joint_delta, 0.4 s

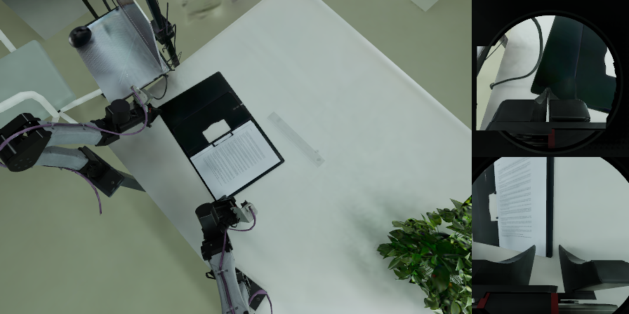R joints 58 72 28 -11 36 75, 210 -150 56, 75 8 -66, -29 -86 -43, 49. L joints -9 81 16 38 -2 -5, 336 299 53, 89 -11 -45, -9 -99 7, 0. Camera 191 -198 1015, 18 13 -98, 60 -80 0

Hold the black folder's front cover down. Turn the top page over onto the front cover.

R508520513515521515499
